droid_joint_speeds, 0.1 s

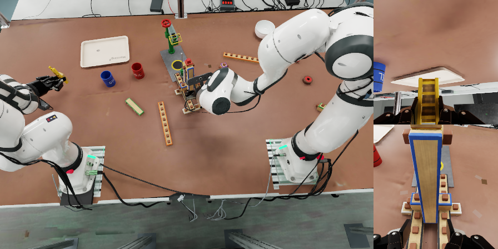R joints 33 15 29 -136 -101 144 132, 323 -50 113, 67 22 -71, 31 -95 0, 58. L joints 39 3 0 -158 -103 125 -20, 432 646 120, 78 -39 -49, 46 89 1, 32. Camera -257 11 1030, 39 -1 -92, -5 -100 -1

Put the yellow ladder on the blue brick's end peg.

[0.00, -0.02, 0.00, -0.01, 0.00, 0.01, 0.01, 0.36, -0.01, 0.00, 0.01, 0.00, 0.01, 0.00, -0.01, 1.00]
